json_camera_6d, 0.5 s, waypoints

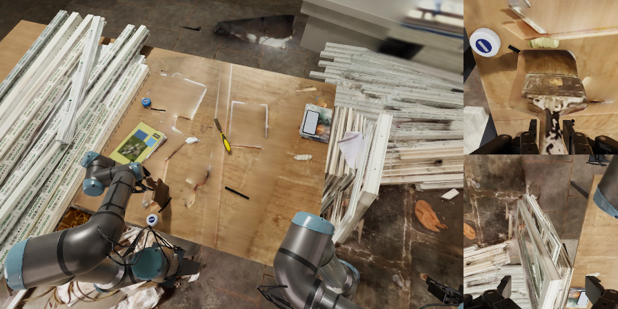R 641 390 741, 12 -5 99, -97 -23 11, 88. L -390 153 1200, 64 43 63, 19 -89 42, 35. Camera 1358, 0 -43 -90
{"right": {"position": [0.641, 0.390, 0.741], "rotation": [-0.223, 0.972, 0.073, -0.967, -0.230, 0.106], "gripper": 0.088}, "left": {"position": [-0.390, 0.153, 1.200], "rotation": [-0.744, 0.148, 0.652, 0.187, -0.890, 0.416], "gripper": 0.035}}

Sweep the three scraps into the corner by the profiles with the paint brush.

{"right": {"position": [0.641, 0.390, 0.741], "rotation": [-0.224, 0.972, 0.072, -0.967, -0.231, 0.105], "gripper": 0.088}, "left": {"position": [-0.432, 0.146, 1.203], "rotation": [-0.755, 0.181, 0.631, 0.136, -0.897, 0.420], "gripper": 0.000}}
